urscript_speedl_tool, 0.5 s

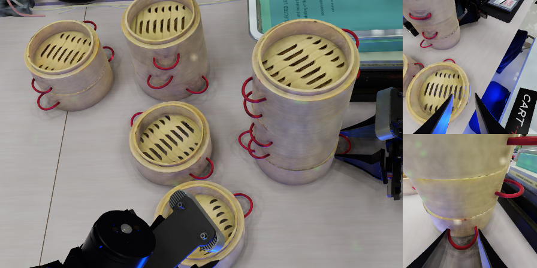R 162 702 380, -94 28 21, 22 2 98, 41. L -58 635 193, 61 68 41, 56 0 -83, 35. Camera 725, -8 86 51, 100 9 0

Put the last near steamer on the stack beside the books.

speedl(in_tool([0.000, 0.000, 0.000, 0.00, 0.00, 0.00]), a=5) # right
rq_move(159) # right
speedl(in_tool([-0.015, 0.006, 0.082, 0.00, 0.00, 0.00]), a=5) # left
rq_move(149) # left
